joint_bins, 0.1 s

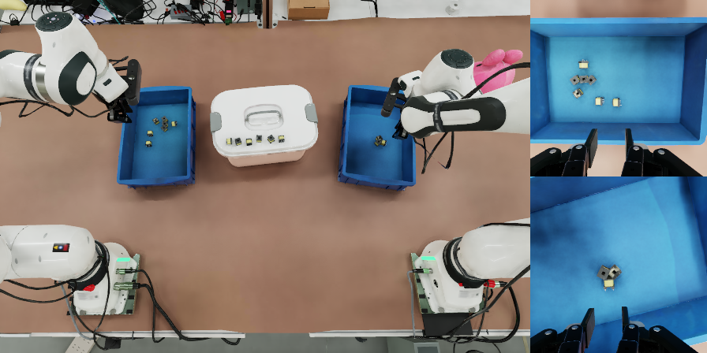R joints 5 -3 11 -151 2 149 -52, 412 -413 107, 1 -1 -100, 92 -39 1, 33. L joints 0 -16 -12 -146 -4 130 77, 418 439 212, -1 0 -100, -100 -6 1, 34. Camera -87 23 1040, 35 0 -94, 0 -100 -1

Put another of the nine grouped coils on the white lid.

128 128 128 128 128 128 128 93 128 128 128 128 128 128 128 95
